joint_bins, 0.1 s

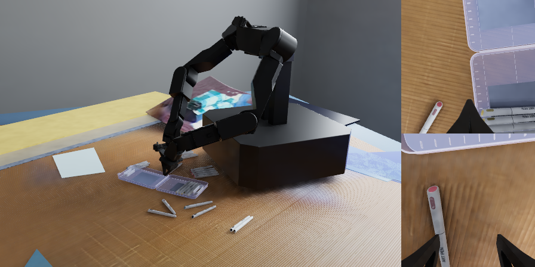R joints -49 18 111 -56 -79 -12 32, 416 -133 38, 15 9 -99, 63 -78 2, 59. L joints 31 -11 -26 48 6 -38 -43, 507 127 105, 28 -29 -91, -79 -61 -5, 0. Camera 908 1682 881, -32 -88 -34, -94 35 0

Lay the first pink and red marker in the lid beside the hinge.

131 134 128 121 132 124 114 152 128 128 128 128 128 128 128 0
